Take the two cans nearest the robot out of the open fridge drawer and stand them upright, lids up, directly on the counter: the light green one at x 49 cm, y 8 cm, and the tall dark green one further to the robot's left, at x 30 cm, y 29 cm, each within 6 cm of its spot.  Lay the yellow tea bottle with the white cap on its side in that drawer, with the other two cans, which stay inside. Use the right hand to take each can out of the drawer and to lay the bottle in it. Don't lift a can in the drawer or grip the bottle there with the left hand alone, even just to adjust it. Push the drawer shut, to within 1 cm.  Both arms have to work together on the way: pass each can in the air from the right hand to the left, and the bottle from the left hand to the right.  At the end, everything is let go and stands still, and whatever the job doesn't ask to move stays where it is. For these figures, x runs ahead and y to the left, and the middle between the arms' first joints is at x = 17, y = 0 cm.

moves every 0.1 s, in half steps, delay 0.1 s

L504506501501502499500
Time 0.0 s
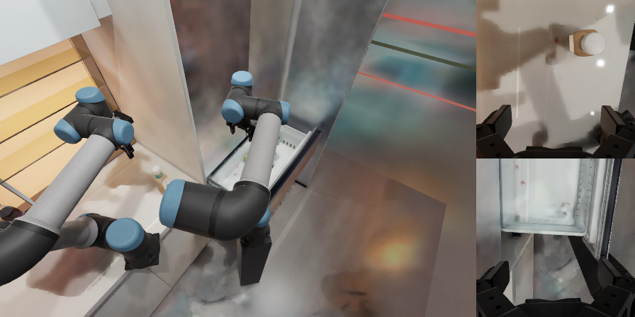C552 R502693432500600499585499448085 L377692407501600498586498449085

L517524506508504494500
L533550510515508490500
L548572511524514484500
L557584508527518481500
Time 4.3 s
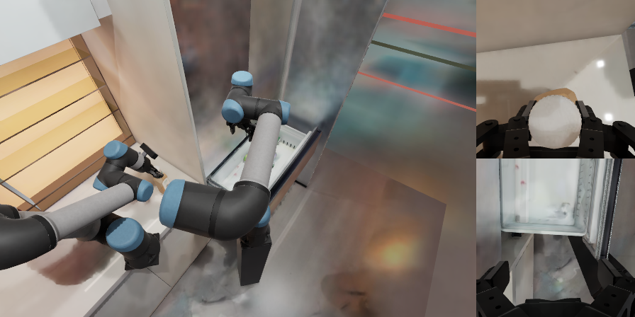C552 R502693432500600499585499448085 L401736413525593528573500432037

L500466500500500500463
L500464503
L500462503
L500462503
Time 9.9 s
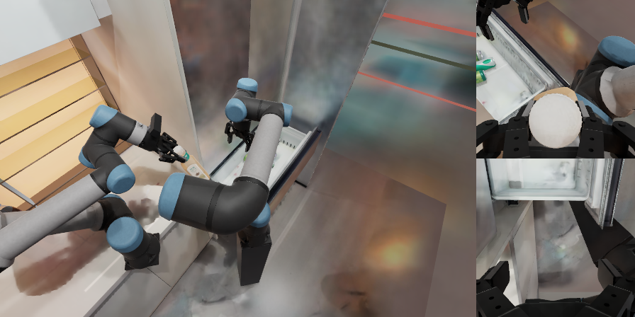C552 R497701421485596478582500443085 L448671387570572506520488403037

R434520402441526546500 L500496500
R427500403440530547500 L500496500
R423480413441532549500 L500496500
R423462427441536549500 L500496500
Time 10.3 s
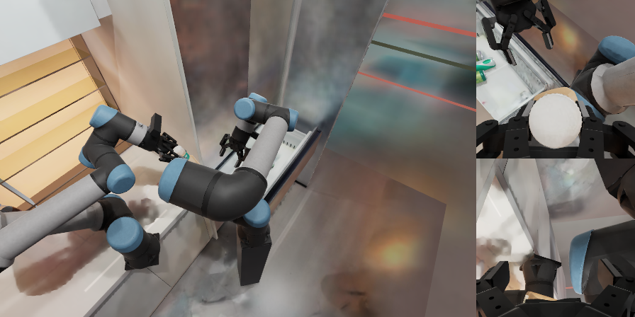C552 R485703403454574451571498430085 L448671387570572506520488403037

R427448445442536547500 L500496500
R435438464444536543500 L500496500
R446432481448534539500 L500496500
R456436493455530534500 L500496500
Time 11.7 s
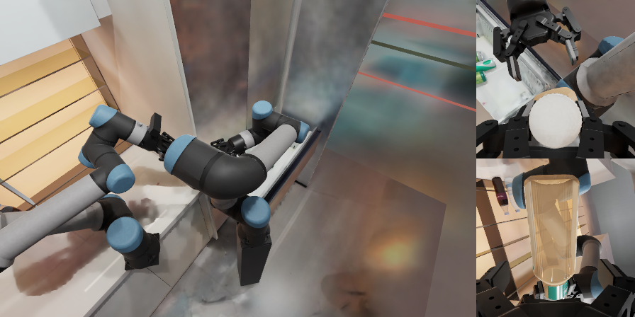C552 R466683393413510452545477414085 L448670387570571506520488403037

R391538434507516501500
R429526455506510500500
R479508487
hold
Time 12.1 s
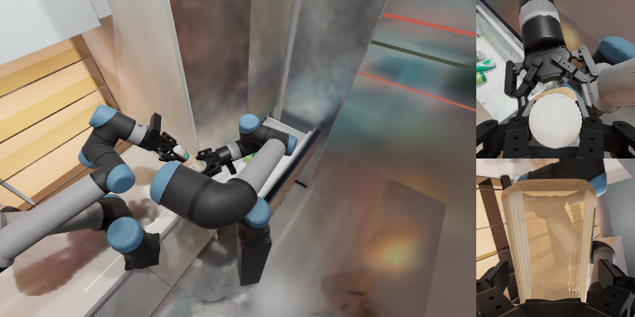C552 R451688384410510459539480410085 L448670387570571506520488403037

hold
hold
R500500500500500500469
R499500499500500500469
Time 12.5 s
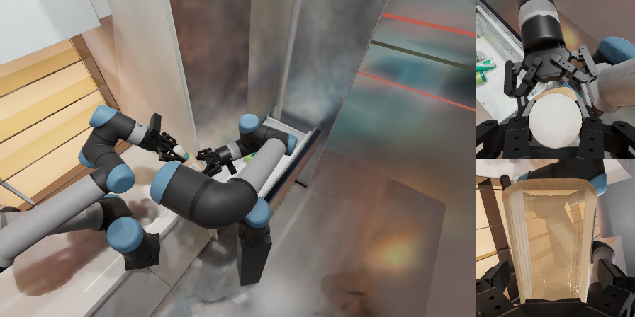C552 R451688384410510459539480410084 L448670387570571506520488403037

R499500499500500500470
R499500499500500500486
hold
hold
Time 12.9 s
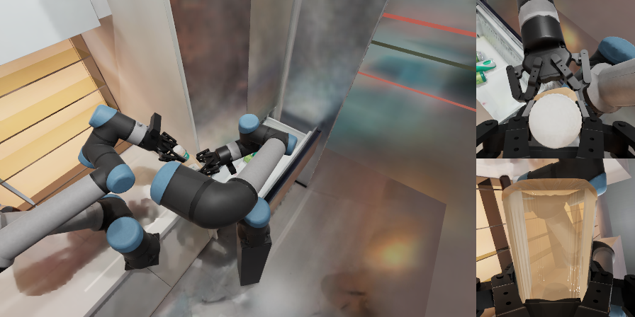C552 R451688384410510458539480410054 L448670387570571506520488403037

hold
R500500500500500500460
R500500500500500500460
R500500500500500500460 L500500500500500500540
L499498499500500500540
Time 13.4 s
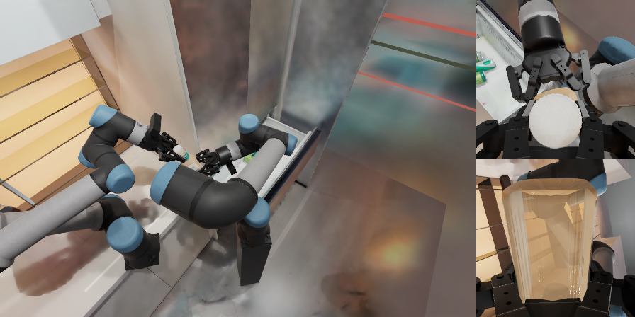C552 R451688384410510458539480410054 L448670387570571506520488403037

L499498499500500500540
L499500499500500500540
L500504500500500500529
L500504500500500500517
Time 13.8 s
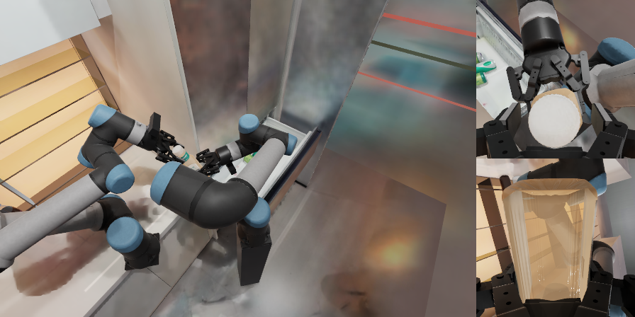C552 R451688384410510458539480410054 L448669387570571506520489403074

L500506500499500501505
L499506499
L499506499
L500508500
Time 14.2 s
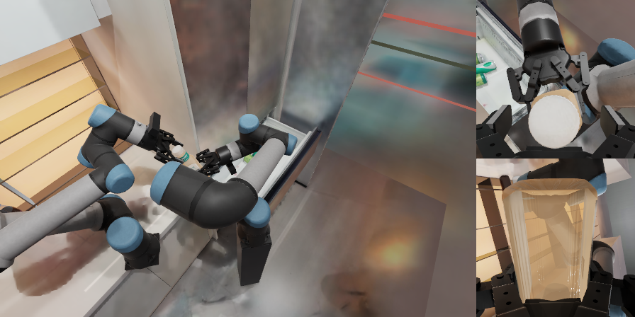C552 R451688384410510458539480410054 L448669387570571506520489403084

L500508500
L500508500
L500508500
L500508500
L500506500
L499504499
L486490500
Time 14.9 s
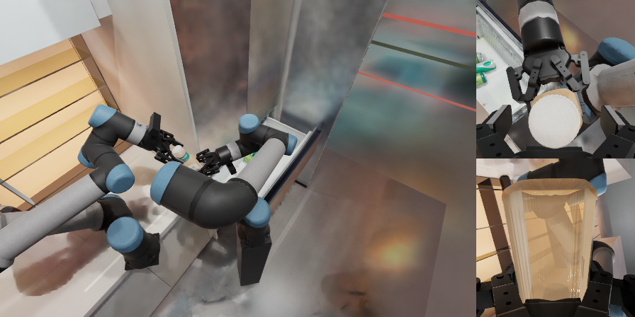C552 R451688384410510458539480410054 L448669387570571506520489403084

L458462500
L432434498
L436434493
L465462493
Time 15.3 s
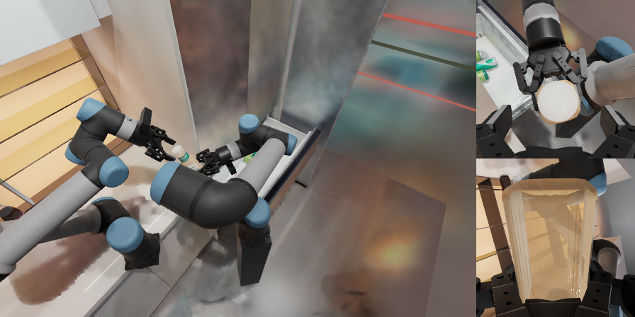C552 R451688384410510458539480410054 L440663387570571506520488403084

L490488496
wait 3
R501502501
R506508506503498500490
R511516511506498497490
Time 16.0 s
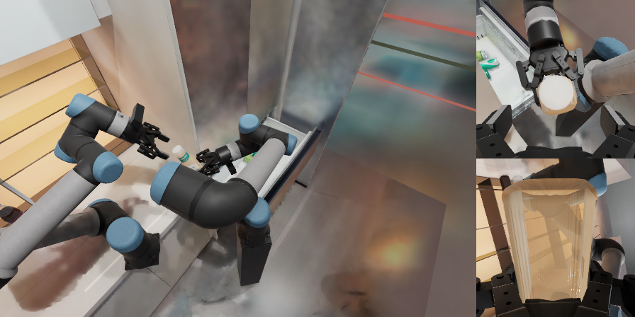C552 R451688384410511458539480410054 L437660386570571506520488403084

R519526521507496496490
R526534528510494493490
R533544535511492491490
R539552541513490490490
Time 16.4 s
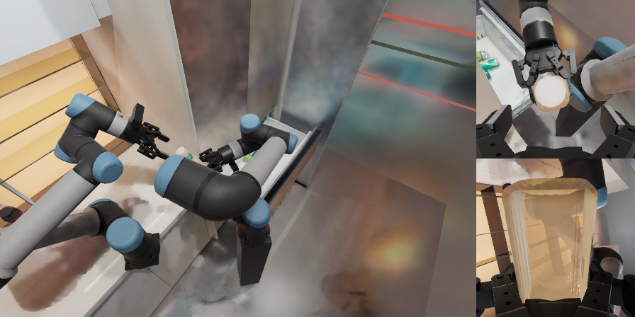C552 R455693388411515457541484410054 L437659386570571506520488403084

R546562548514490489490
R550570555517488489490
R556580560518488487490
R560588565520488486490
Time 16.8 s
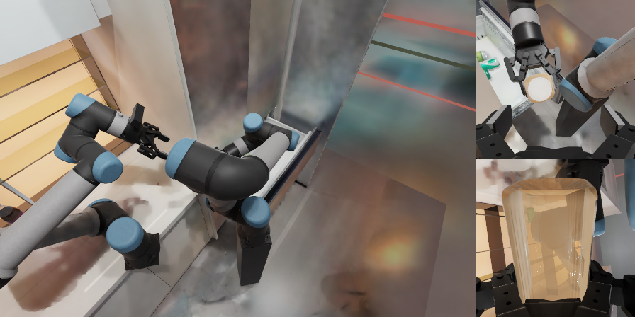C552 R463705397416526453546489412054 L437659386570571506520488403084

R564596569520488483490
R566602573521486481490
R569610579522486480490
R571616581522486480490
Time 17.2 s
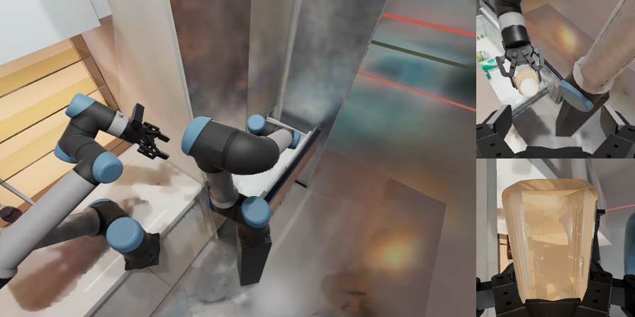C552 R474723409423541451552495415054 L437659386570571506520488403084

R573622583524486479490
R574626584522486477490
R574630584524486476490
R574632584522488477490
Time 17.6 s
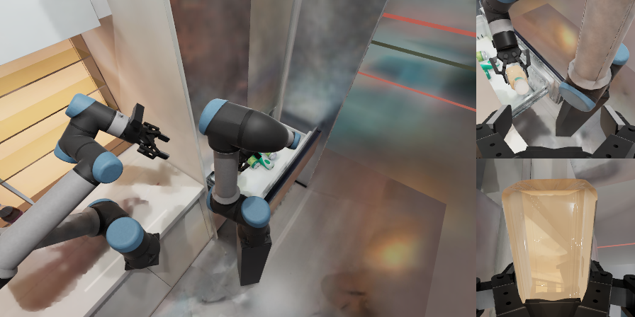C552 R487745424434558452559500419054 L437659386570571506520488403084

R573632583522488477490
R571632579521490476490
R570630577522490474490
R566628573522490474490
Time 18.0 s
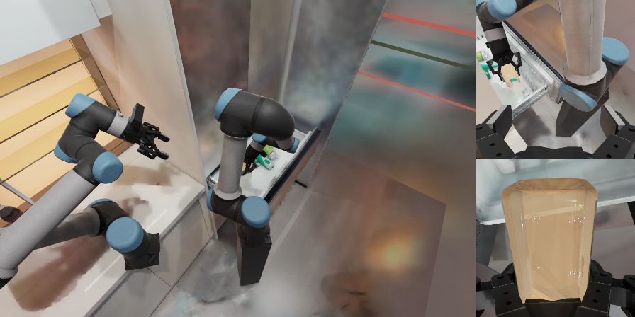C552 R500769438447573457565502424054 L437659386570571506520488403084

R563622570521490476490
R558618563520492477490
R557610559520492477490
R551604553518494479490
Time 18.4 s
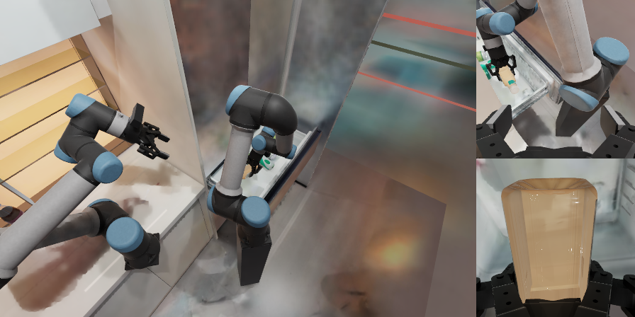C552 R511791451461586466569502428053 L437659386570571506520488403084

R547596549518494479490
R543588542515496481490
R538578538515496481490
R533570532513496484490
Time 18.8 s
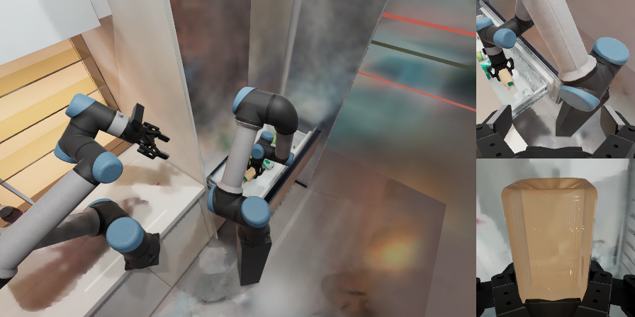C552 R519808459474593475572501431053 L437659386570571506520488403084

R527560527511496486490
R524550521508498489490
R520540517508498491490
R516530513507500493490
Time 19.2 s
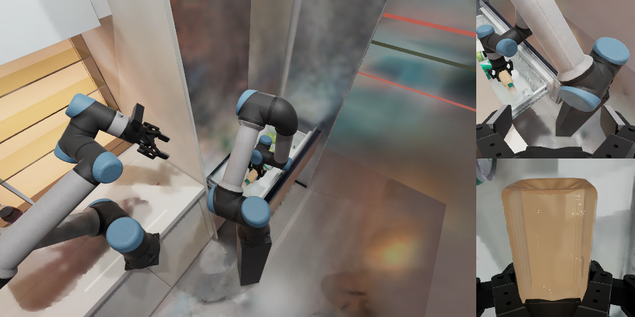C552 R523819463482596481573500432053 L437659386570571506520488403084

R510518507504500496490
R507508504
R504504501
R504502501
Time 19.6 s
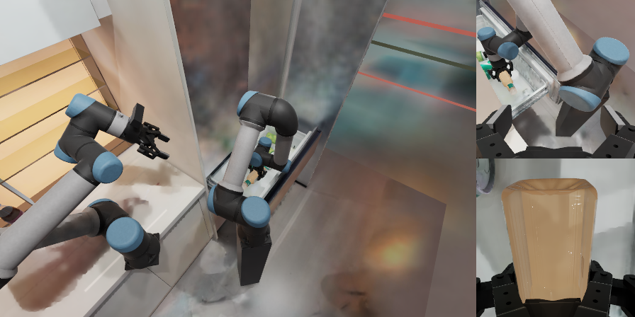C552 R525821464484597483573500432053 L437659386570571506520488403084

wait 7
R500518500
R500552500
R500566500
R500546500
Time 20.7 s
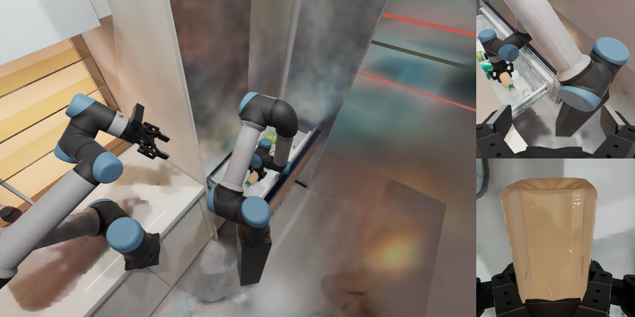C552 R525827465484597483573500432053 L437659386570571506520488403084

R500514500
hold
hold
hold
R500498500500500500531
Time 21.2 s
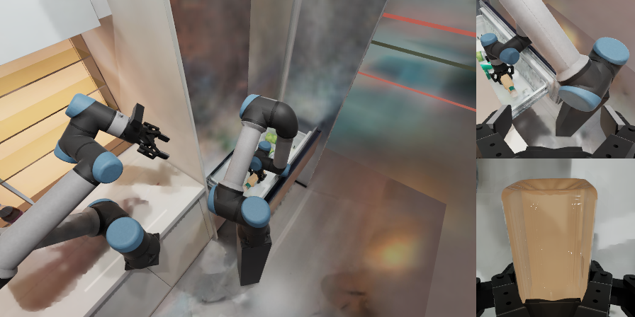C552 R525831464484597483573500432053 L437659386570571506520488403084

R500498500500500500531
R500498500500500500531
R500498500500500500524
R500498500500500500512
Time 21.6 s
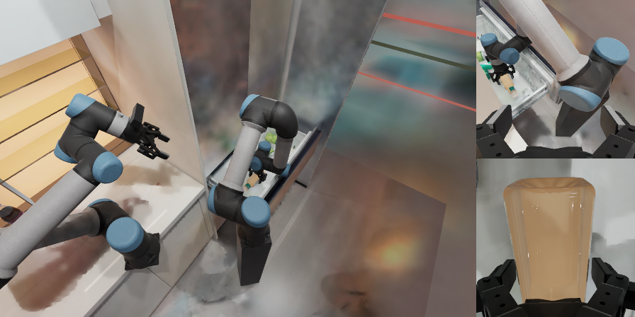C552 R525831464484597483573500432079 L437659386570571506520488403084

hold
hold
R500470503
R500418503
R500396500
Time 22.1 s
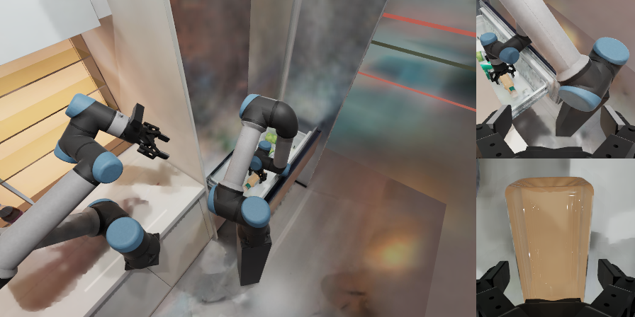C552 R525827465484597483573500432085 L437659386570571506520488403084

R499432499
R499480499
hold
hold
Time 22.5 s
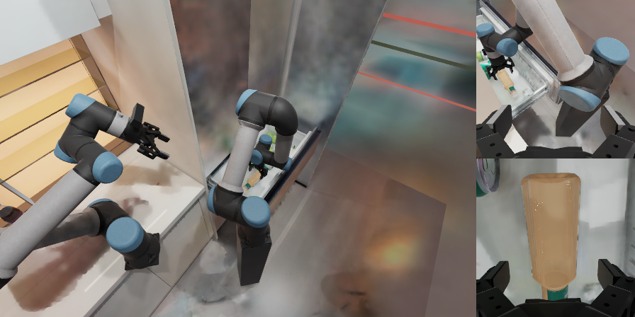C552 R525817465484597483573500432085 L437659386570571506520488403084

hold
R499500501
R499500504500504497500
R499500510500512497500
R497500517500520494500
R497500523500526494500
R496498530500532494500
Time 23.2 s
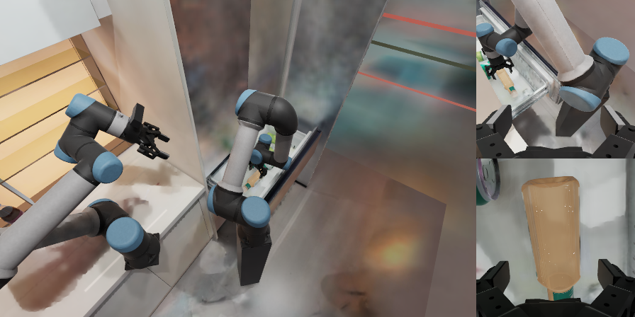C552 R525816467485598484567498426085 L437659386570571506520488403084

R496498533500538494500
R495498537500542494500
R492498540500546494500
R490496544501548496500
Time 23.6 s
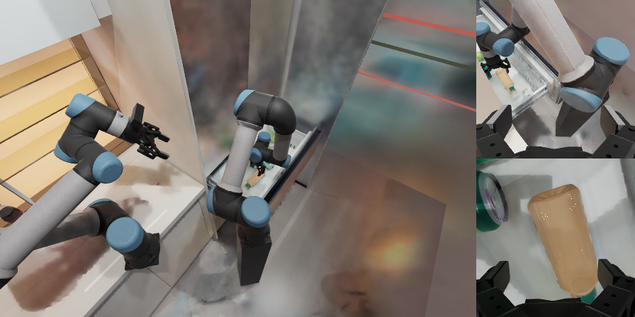C552 R524816472486598488548496412085 L437659386570571506520488403084

R489496545501552496500
R490496547501554496500
R489496548501556496500
R488494550501556496500
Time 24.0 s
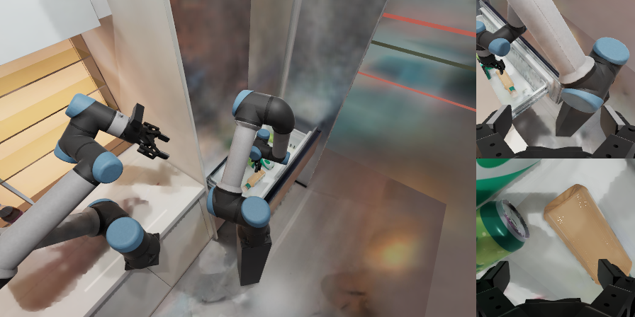C552 R523814480486599493517495402085 L437659386570571506520488403084

R485494550500558497500
R486492548501558499500
R485492547503556500500
R485492544501552501500
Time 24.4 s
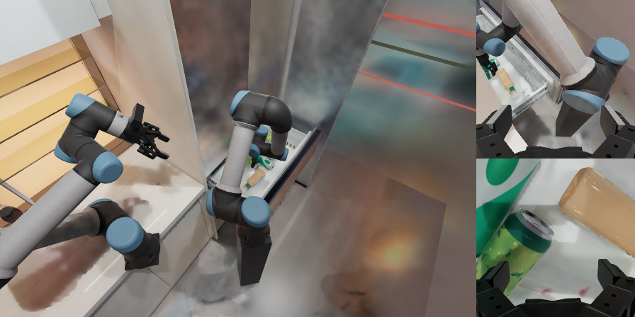C552 R521813489487599499481496402085 L437659386570571506520488403084

R485494544501550501500
R485494541500548503500
R485494538501546501500
R485492535500542503500
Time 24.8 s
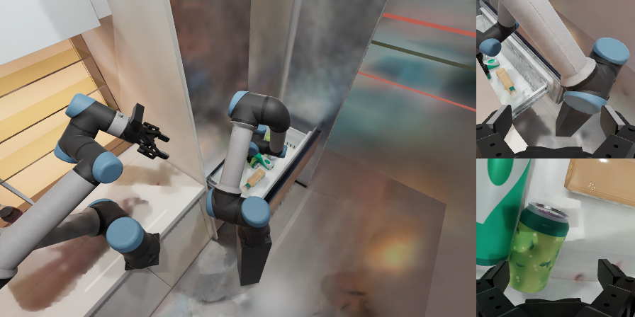C552 R519811497487599504451497413085 L437659386570571506520488403084

R485494530500536503500
R487496524501530504500
R489498520501524504500
R492498514500518503500
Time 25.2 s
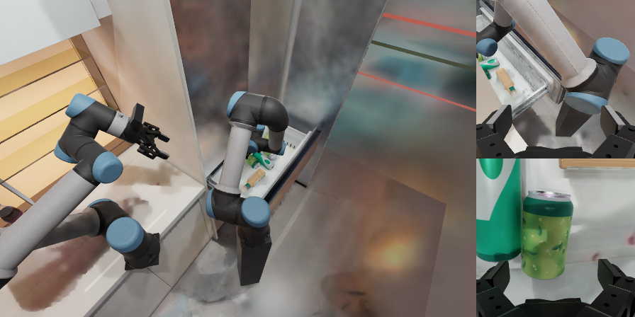C552 R517809502487599507433497425085 L437659386570571506520488403084

R493500510499512501500
R496502504
R497502503
R497504500
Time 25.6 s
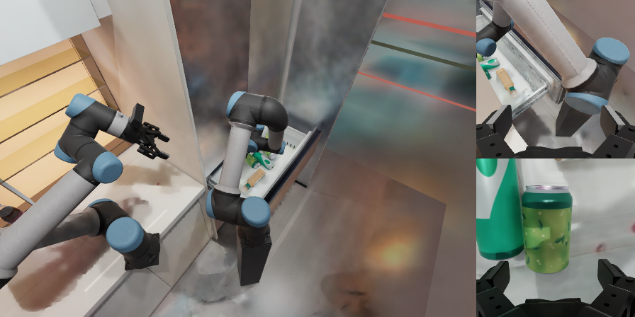C552 R516809504487599508428496430085 L437659386570571506520488403084

R497504500
hold
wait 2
R497512500
R494522500
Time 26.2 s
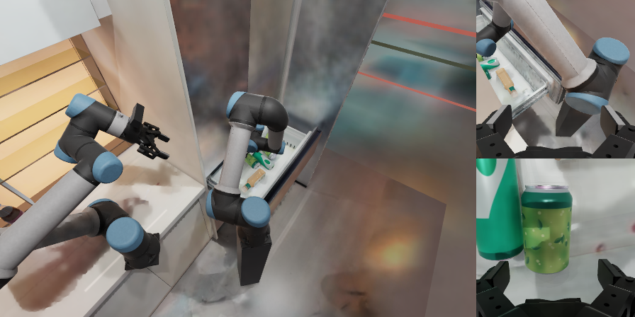C552 R516809504487599508428496430085 L437659386570571506520488403084

R492530500501502501500
R492532500501504501500
R493532501
R493532501500504500500
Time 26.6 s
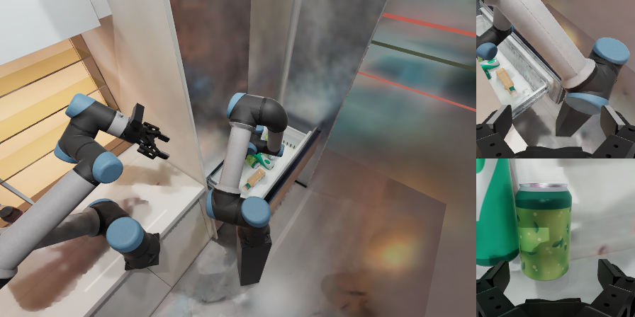C552 R515814504486599508427496431085 L437659386570571506520488403084

R493530501
R492530500
R493532501
R494532503
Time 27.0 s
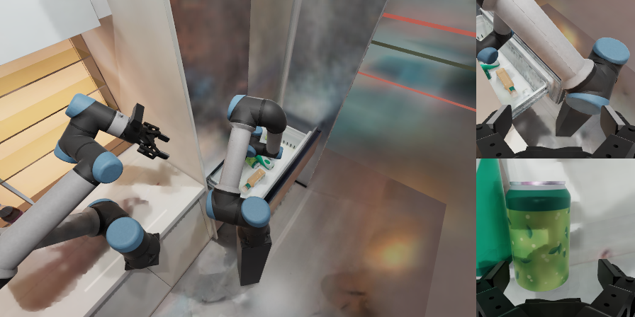C552 R514820504486599509426496432085 L437659386570571506520488403084

R497530503
R497528503
R497526503
R496526501
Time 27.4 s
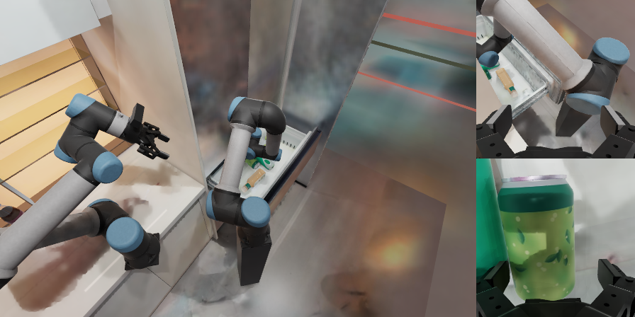C552 R513825505486599509426496432085 L437659386570571506520488403084

R496522501
R497520500
R499514501
R500512500
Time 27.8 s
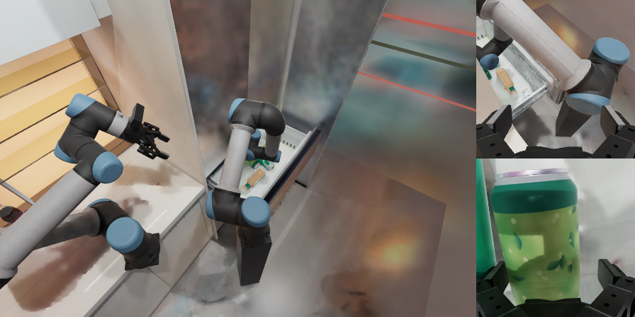C552 R512829505486599509426496432085 L437659386570571506520488403084

R500508500500502500460
R500506500500502500460
R501502501500502500460
R500500500500500500460
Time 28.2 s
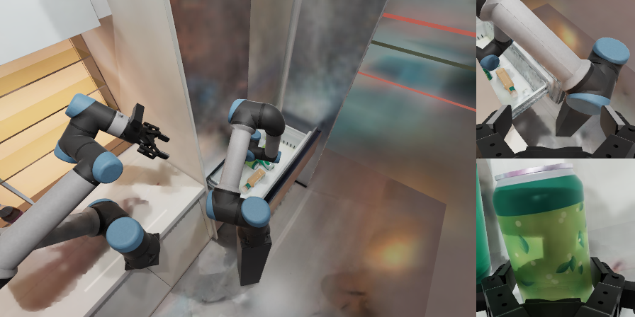C552 R512830505486599509426496433067 L437659386570571506520488403084

R504490496500500500460
R507480493500500500460
R507478493500500500460
R507474493
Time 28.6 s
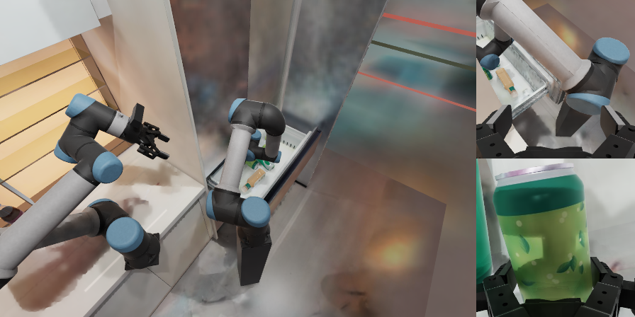C552 R513829504486599509426496433066 L437659386570571506520488403084

R510470493
R510472496
R510472496
R510470493
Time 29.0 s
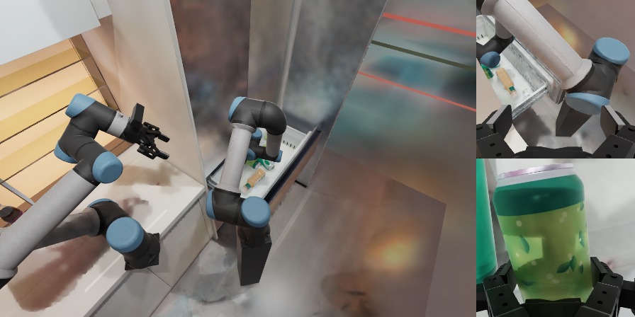C552 R514825503486599508426495433066 L437659386570571506520488403084

R508472494
R510472496
R510470496
R510470496
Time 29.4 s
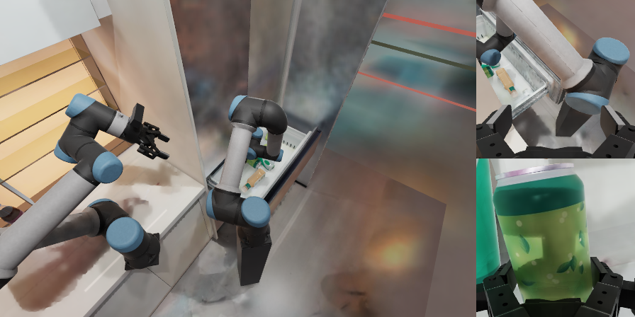C552 R515821501486599508426495433066 L437659386570571506520488403084

R506480500
R503490503
R503492503
R503494503
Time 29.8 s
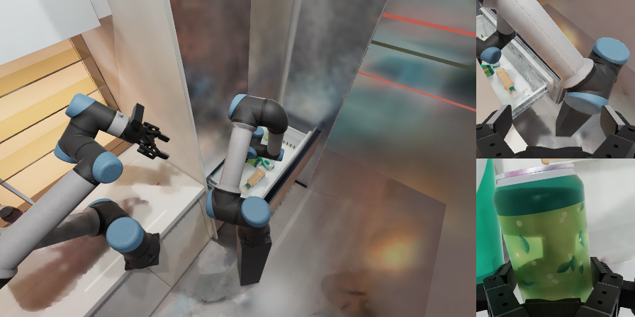C552 R515819501486599508426495433066 L437659386570571506520488403084

R501496501
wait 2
R497494494499502501490
R487488473492508506490
R473476442482518510490
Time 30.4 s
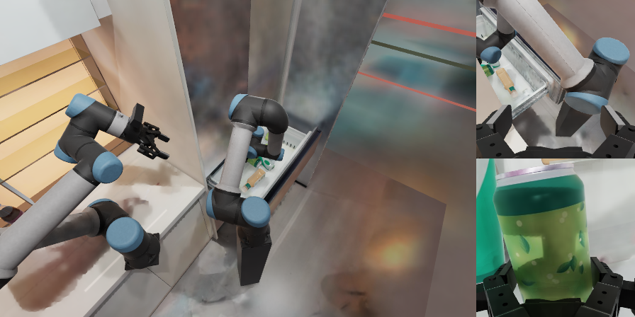C552 R515818500486599508425495434066 L437659386570571506520488403084

R458464408470530516490
R444448377462540519490
R429436349454550522490
R419424325444556520490
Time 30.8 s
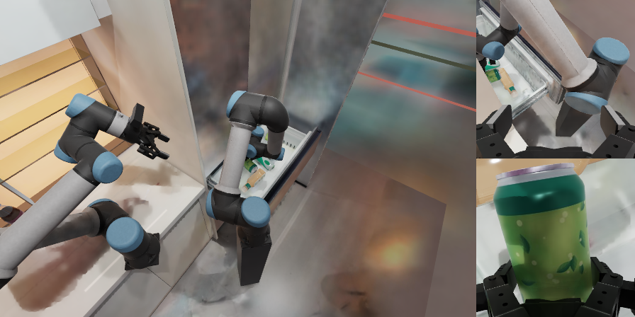C552 R507811483476597493416476452066 L437659386570571506520488403084

R411412306437560519490
R402402291431562516490
R396394283427564512490
R395390279421562506490
